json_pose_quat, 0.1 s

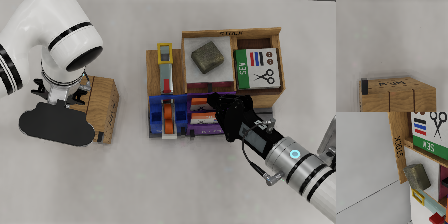R 394 -56 207, 67 66 -34, -52 8 -85, 0. L 399 218 148, 5 27 -96, 11 95 28, 0. Camera 165 10 905, 28 1 -96, 5 -100 0
{"right": {"position": [0.394, -0.056, 0.207], "rotation": [0.565, -0.670, 0.471, -0.100], "gripper": 0.000}, "left": {"position": [0.399, 0.218, 0.148], "rotation": [0.019, 0.059, 0.988, 0.139], "gripper": 0.000}}

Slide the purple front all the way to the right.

{"right": {"position": [0.390, -0.031, 0.205], "rotation": [0.497, -0.701, 0.505, -0.080]}}
